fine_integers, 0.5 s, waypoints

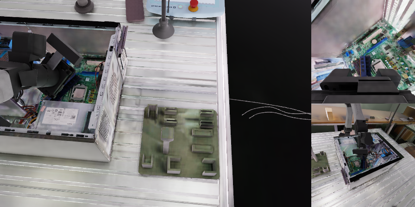R 344 239 60, 47 30 -83, 4 -95 -32, 23. Camera 255 -239 676, 34 30 -89, 64 -77 -2
34436,23854,5970,-27293,647,-6972,2291

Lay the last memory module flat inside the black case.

34280,22320,8674,-28884,-167,-7250,2940
